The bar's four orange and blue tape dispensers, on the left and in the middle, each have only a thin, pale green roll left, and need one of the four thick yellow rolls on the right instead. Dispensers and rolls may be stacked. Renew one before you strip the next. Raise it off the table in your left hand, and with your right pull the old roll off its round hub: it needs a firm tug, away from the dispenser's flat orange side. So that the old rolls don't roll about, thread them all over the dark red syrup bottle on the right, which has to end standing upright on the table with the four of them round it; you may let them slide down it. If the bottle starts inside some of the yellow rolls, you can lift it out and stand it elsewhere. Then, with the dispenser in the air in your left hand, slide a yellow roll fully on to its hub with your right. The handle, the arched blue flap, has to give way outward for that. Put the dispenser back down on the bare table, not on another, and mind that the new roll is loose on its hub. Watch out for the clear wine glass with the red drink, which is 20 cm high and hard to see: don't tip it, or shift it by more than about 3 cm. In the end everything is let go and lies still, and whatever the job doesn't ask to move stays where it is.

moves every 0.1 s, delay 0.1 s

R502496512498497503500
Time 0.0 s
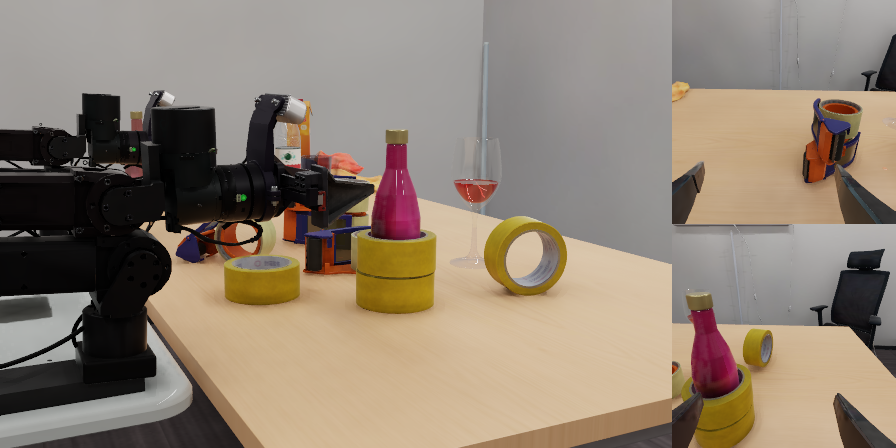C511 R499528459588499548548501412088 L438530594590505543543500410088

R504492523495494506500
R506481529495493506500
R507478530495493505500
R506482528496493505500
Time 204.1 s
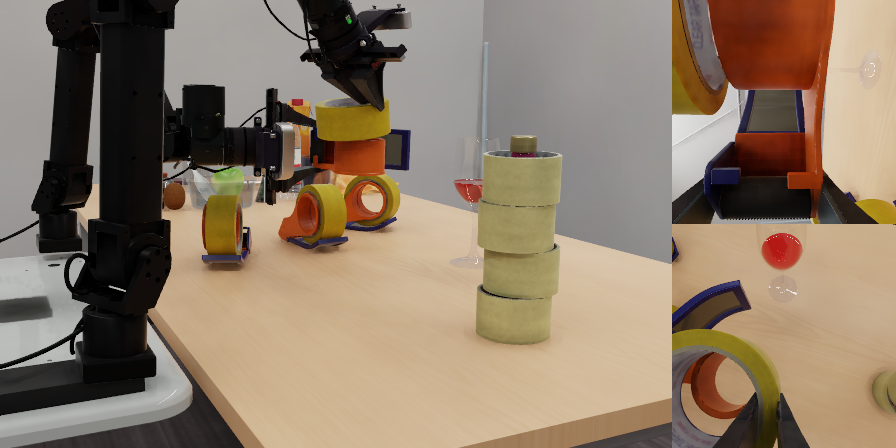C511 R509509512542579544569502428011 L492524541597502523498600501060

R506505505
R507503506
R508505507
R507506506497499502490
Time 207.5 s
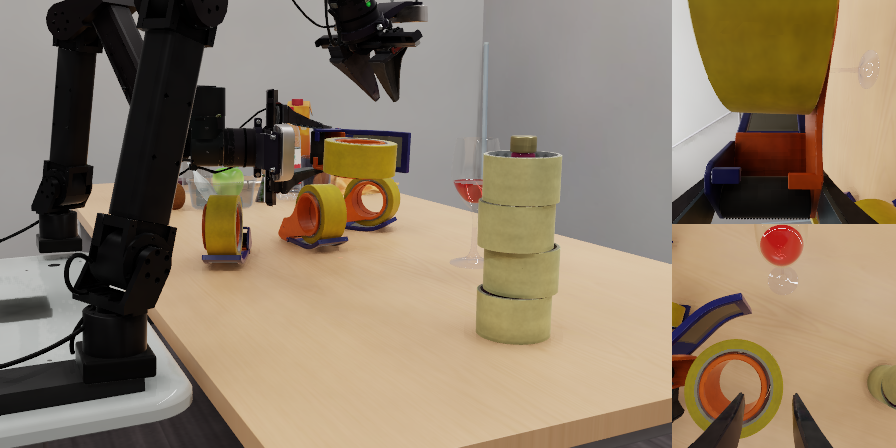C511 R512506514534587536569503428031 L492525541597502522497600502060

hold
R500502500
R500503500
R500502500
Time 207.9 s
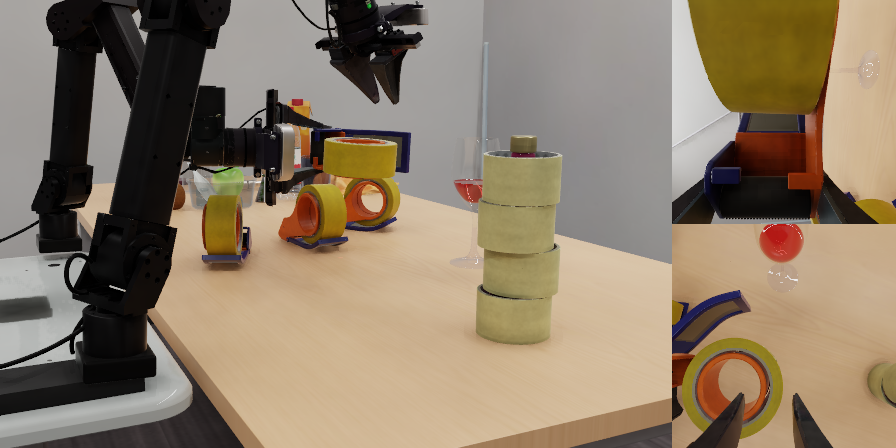C511 R512506514533587535569502428031 L492525541597502522497600502060

hold
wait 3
R496487493 L499503499496498500490
R492474487 L498505498492496500490
R493478488 L499505498493496500490
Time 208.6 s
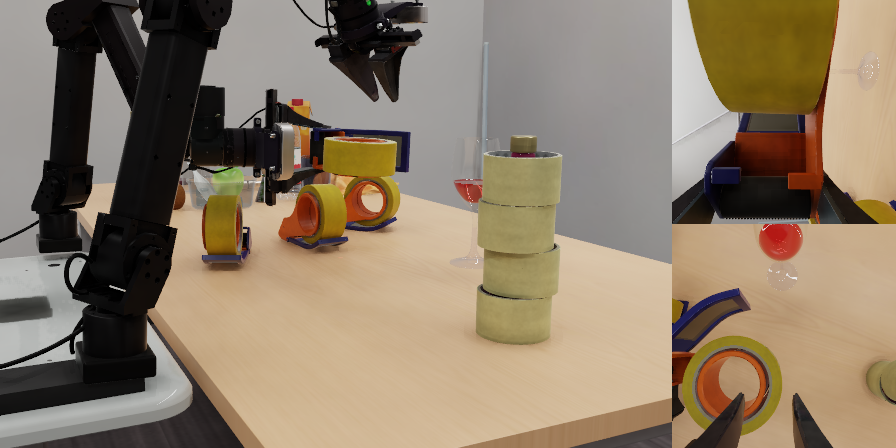C511 R511504513533588535569502428031 L492524540597502523498600498060

R488488481 L499510498492495501490
R483492473500500500500 L499513498489494502490
R483487472 L498513497489494502490
R492489485 L498515497486493502490
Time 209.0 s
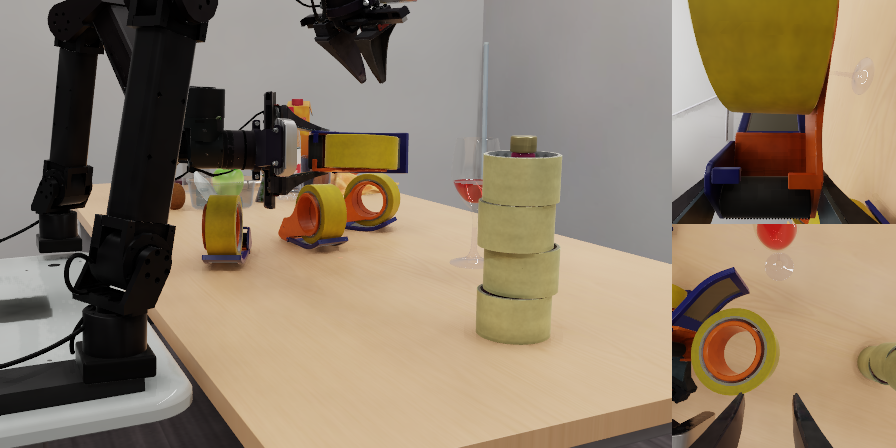C511 R506498505533588535569502428031 L491526539596505529500599485060

R498498496 L498517497483492502490
R499503500 L497519496481491503490
R500501500 L496519496481490503490
L495520497481489503490
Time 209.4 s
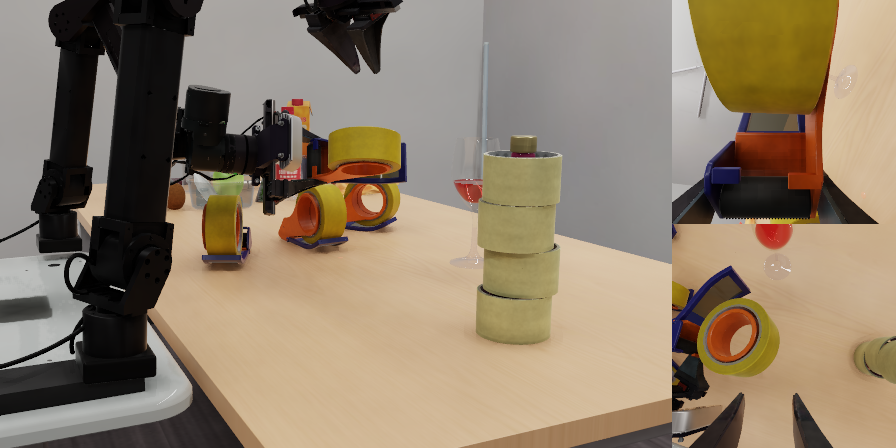C511 R505496503534587536569503427031 L491530537592513536502593463060

L495520498482489503490
L495520499482489503490
L494520499482489503490
L493520499482488503490
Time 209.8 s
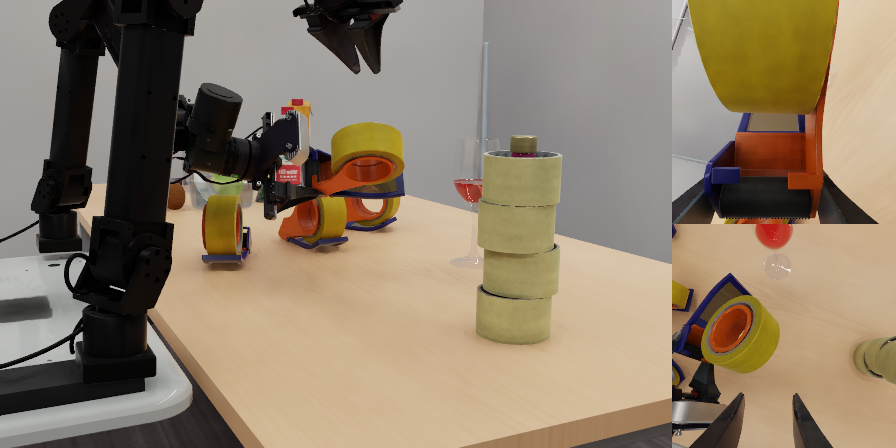C511 R505496503534587536569503428031 L490535534588525541506580440060

L492520500483488503490
L492519502484488503490
L492519502484488503490
L492519500484488503490
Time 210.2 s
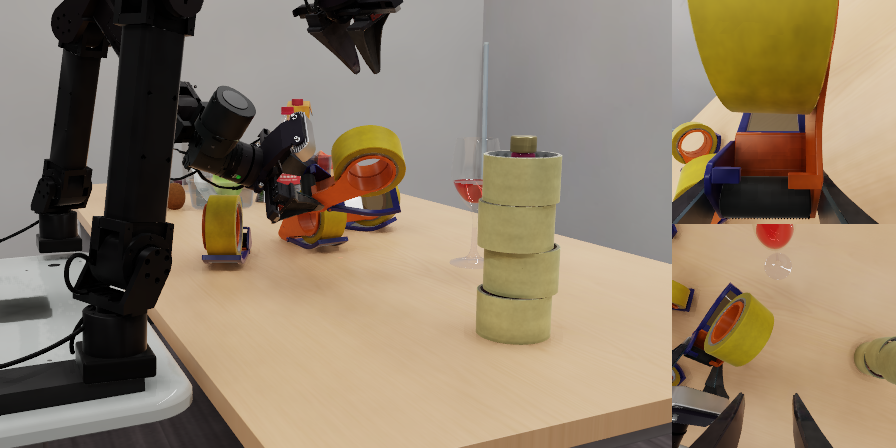C511 R505496503534587536569503428031 L489541532582537544513562422060

L492519500484488503490
L492518501485489503490
L491517502485489503490
L492516502485488503490
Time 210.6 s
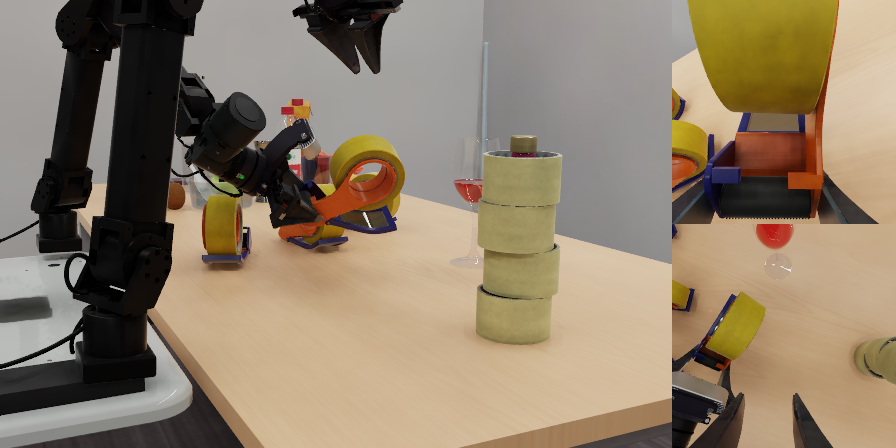C511 R505496503534587536569503428031 L488546529576550541523539411060

L492516503486488503490
L492516504486489503490
L492516504487489503490
L492519504487489503490
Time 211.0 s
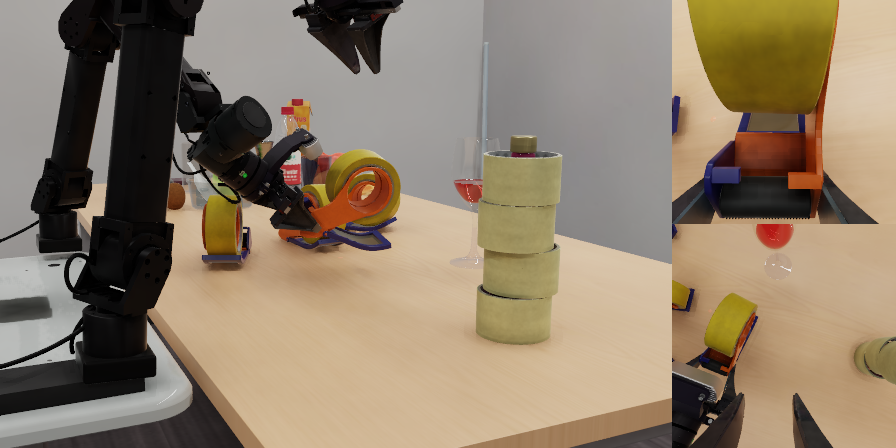C511 R505496503534587536569503428031 L486551526570562535534515407060

L492523504487489503490
L493526506494493504490
L494526509501496503490
L495522509505498502490
